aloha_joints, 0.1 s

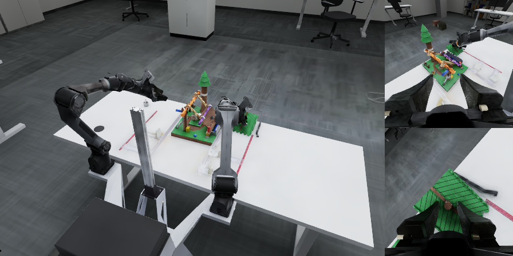R joints 17 140 -105 -53 39 106, 579 -236 63, 58 -29 -76, -70 -65 -29, 41. L joints -6 68 -48 -62 37 72, 322 132 278, 63 -58 -52, -68 -73 0, 60. Camera -614 -423 926, 72 31 -62, 38 -92 -1
[-0.111, 1.185, -0.840, -1.081, 0.644, 1.252, 0.60, 0.299, 2.447, -1.834, -0.917, 0.681, 1.850, 0.41]

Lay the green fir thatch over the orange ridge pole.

[-0.111, 1.185, -0.840, -1.081, 0.644, 1.252, 0.60, 0.294, 2.464, -1.852, -0.920, 0.676, 1.838, 0.40]
